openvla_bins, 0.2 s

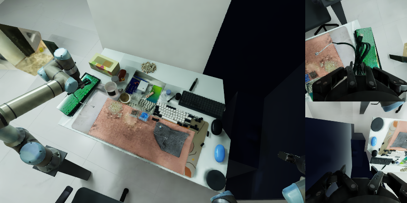R 619 246 849, 19 2 98, -94 -27 19, 88. L -493 -110 1299, -1 47 88, -72 -61 32, 36. Camera 1307, 0 -47 -88

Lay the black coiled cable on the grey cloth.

128 128 128 128 128 128 255 137 136 90 128 128 128 0
